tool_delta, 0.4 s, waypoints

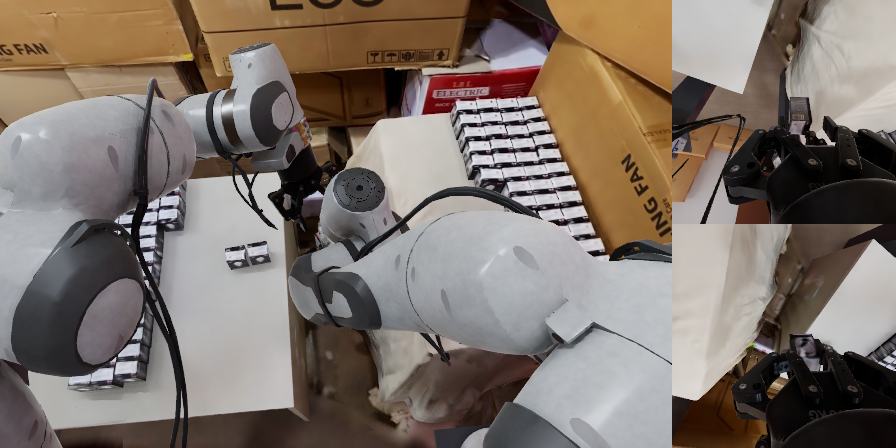R -2 848 346, -10 99 14, -83 0 -55, 32. L -37 808 399, 28 86 -42, 84 0 55, 59. Camera 1136, 0 90 43, 100 0 0

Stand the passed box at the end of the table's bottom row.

R500500500500500500468 L498499540500500500501
